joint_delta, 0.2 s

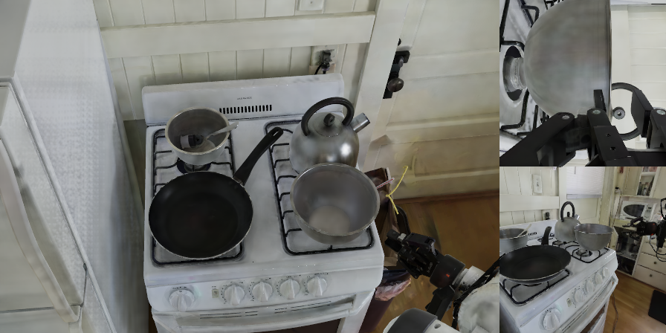R joints -20 6 -48 -139 89 88 -52, 421 -305 144, 91 42 -5, 6 -1 100, 27. Camera -37 252 1220, 57 -25 -78, -41 -91 0

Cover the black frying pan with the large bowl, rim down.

R495526502528511478492501
